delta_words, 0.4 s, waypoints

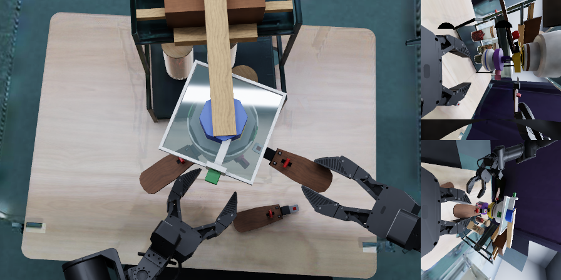R 183 908 119, -74 47 48, 44 -21 88, 45. L 13 1067 127, 52 33 79, 83 1 -56, 80. Camera 1206, 0 98 20, 100 0 0

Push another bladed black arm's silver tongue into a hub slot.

R left 7 up 1 away 2 tipaway 1 ccw 1 tipleft 1 close 14 L away 2 tipaway 0
